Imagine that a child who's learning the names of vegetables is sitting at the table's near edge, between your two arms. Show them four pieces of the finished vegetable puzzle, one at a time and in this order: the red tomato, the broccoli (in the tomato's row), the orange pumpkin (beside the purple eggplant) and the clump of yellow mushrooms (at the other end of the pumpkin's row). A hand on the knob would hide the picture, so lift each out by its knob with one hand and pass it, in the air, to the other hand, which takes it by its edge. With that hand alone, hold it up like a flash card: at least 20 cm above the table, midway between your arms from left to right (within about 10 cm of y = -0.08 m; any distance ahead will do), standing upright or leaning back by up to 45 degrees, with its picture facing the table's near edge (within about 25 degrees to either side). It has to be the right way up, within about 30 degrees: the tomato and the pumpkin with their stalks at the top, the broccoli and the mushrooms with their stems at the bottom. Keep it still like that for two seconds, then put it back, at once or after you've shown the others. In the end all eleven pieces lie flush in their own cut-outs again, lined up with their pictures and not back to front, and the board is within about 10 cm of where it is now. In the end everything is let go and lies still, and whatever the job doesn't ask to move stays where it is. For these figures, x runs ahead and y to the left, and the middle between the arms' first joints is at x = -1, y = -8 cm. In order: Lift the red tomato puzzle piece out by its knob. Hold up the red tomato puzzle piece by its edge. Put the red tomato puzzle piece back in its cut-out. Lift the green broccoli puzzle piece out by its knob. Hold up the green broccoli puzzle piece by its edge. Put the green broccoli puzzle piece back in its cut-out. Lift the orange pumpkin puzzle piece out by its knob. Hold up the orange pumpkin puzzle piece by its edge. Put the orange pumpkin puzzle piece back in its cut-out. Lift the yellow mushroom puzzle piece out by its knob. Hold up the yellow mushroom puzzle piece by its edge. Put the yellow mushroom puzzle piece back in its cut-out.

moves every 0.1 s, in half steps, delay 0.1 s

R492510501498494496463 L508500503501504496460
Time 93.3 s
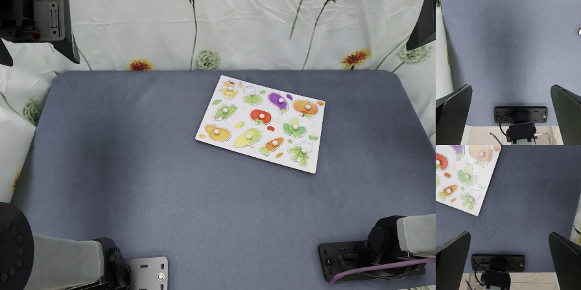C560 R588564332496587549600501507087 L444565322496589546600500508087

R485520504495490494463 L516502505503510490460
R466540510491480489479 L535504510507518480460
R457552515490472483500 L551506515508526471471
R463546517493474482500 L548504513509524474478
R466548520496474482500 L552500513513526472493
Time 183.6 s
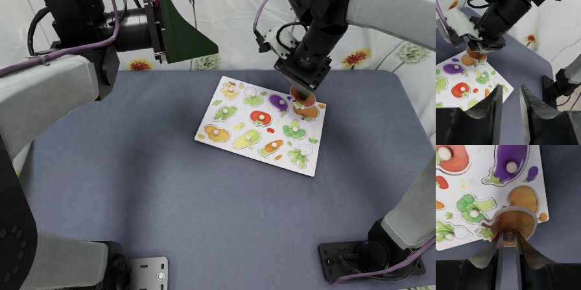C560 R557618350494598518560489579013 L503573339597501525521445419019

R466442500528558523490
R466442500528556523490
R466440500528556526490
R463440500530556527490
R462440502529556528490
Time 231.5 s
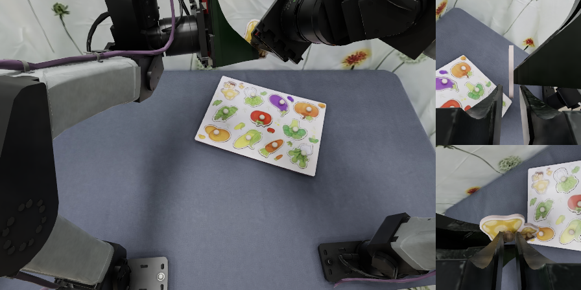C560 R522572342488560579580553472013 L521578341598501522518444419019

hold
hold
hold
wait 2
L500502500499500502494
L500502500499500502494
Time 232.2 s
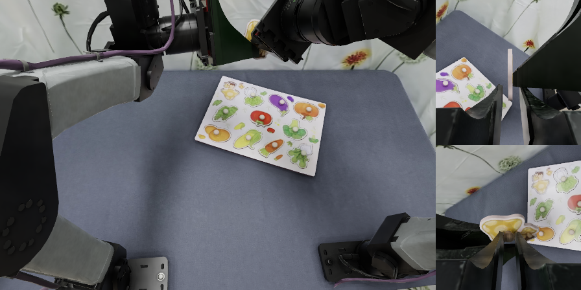C560 R522572342488560579580553472013 L521577342598500522518444419018

L500502500497500500490
L500502500497500500492
L500502500497500500494
hold
hold
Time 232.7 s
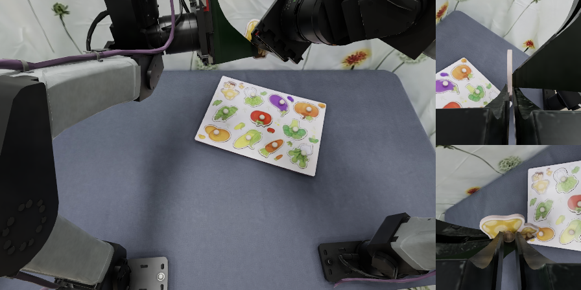C560 R522572342488560579580553472013 L521577342598500522518444419003

hold
hold
hold
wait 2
R500500500500498500514
R498500499500498500510
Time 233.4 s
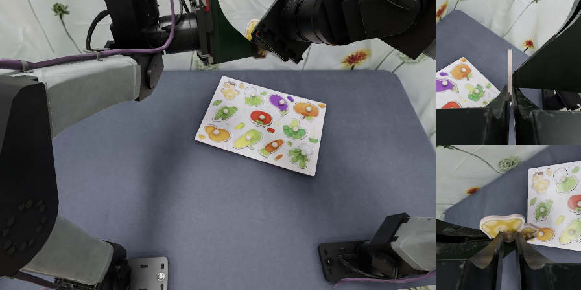C560 R522572342488560579580553472013 L521577342598500522518444419003

R498500499500498500508
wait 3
R500496493
R503490485
R506482472
R511472458
R524472460
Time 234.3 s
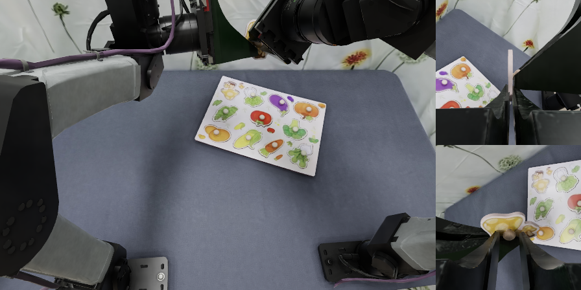C560 R521572341487560579580553473022 L521577342598501522518443420003

R537476473
R565484495502506501500
R585492510
R592504513
R560510506
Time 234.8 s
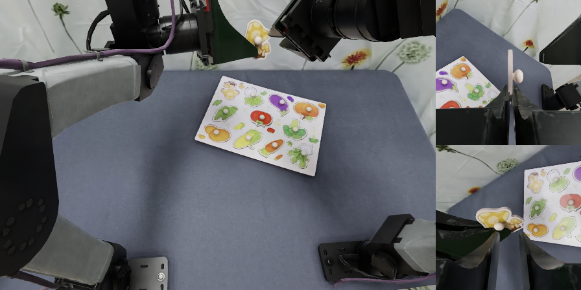C560 R531567339487559580579555472022 L521577342598501522518443420003

R539512504498494496500
R534512505498494499500
R543512509
R539506508
R527500507
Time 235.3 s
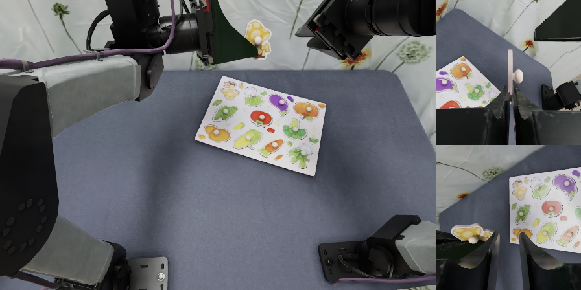C560 R541568341489561578580553471022 L521577342598501522518443420003

R520500507
R512502504
R512502504
R515502503
R520502507
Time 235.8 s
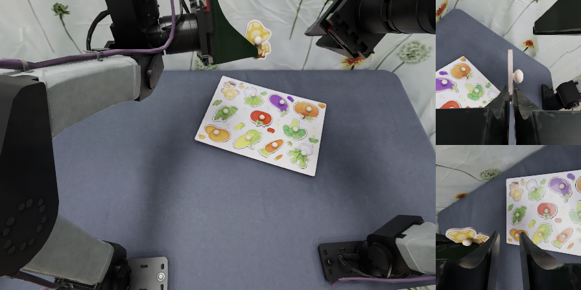C560 R544568341487561578580553472022 L521577342598501522518443420003

R521500508
R512500507
R506500505
hold
R503500502
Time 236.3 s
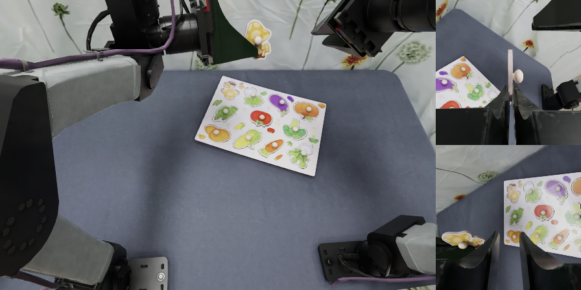C560 R547568342487561578580553472022 L521577342598501522518443420003

R505500504
R505500504
R504500505
R500498503
hold
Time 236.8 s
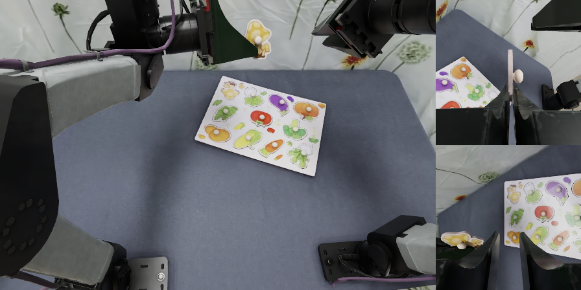C560 R547568342487560579580554473022 L521577342598500522518443420003

hold
hold
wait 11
R484502495
R466500492500502497500
R442500488
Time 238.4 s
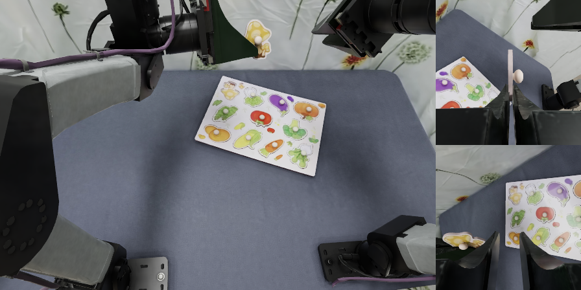C560 R546568342486559579580554474022 L521577342598500522518443420003

R428500487500508497500
R429500493498514496500
R448496500500516497500
R463494503501518496500
R475496504501518496500
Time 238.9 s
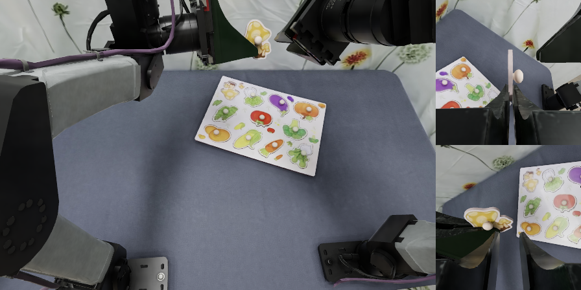C560 R531569338484560579581553476022 L521577342598500522518443420003

R472498504501514496500
R478500506501512496500
R484502505499512494500
R486498505500510497500
R487500508500508497500
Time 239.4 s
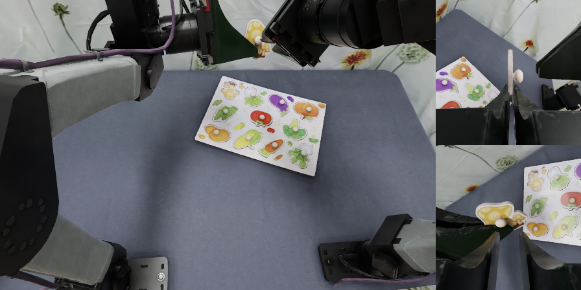C560 R525569338488559580580553473022 L521577342598500522518443420003

R489504509499508494500
R489506512499508494500
R491504513501506496500
R496502512501506496500
R497500510501506496500
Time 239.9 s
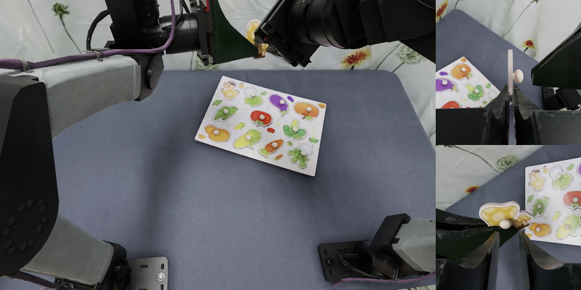C560 R523570339489560580580553472022 L521577342598500522518443420003

R497500510501506496500
R496498509500506497500
R497498508
R499496509
R499500504
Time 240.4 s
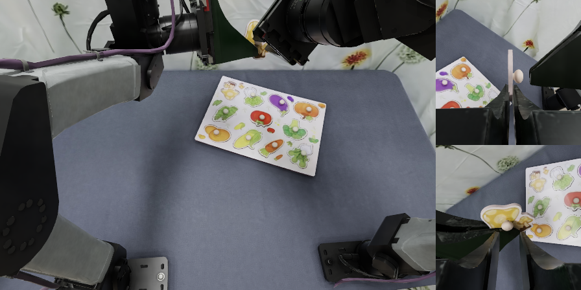C560 R523570340490559580580553471022 L521577342598500522518443420003

hold
hold
hold
hold
hold
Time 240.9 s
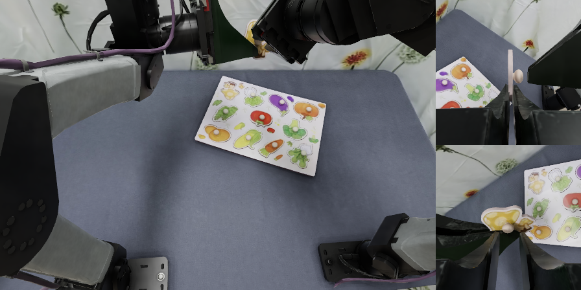C560 R523570340492560580580552469022 L521577342598500522518443420003

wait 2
R498502503
R496506505
R496510509
R493512512
R494512515
